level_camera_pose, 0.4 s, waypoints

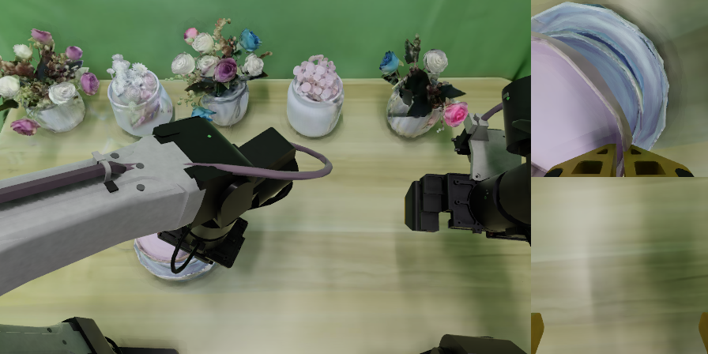R 248 457 188, 2 97 25, 100 1 -9, 93. L -99 513 175, -25 96 11, 89 27 -38, 2. Camera 589, -1 88 48, 100 1 0
R562614297502597525600501491093 L475628294475596511589527462002

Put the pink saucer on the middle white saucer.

R562614297502597525600500491094 L475632293475596511588527460000
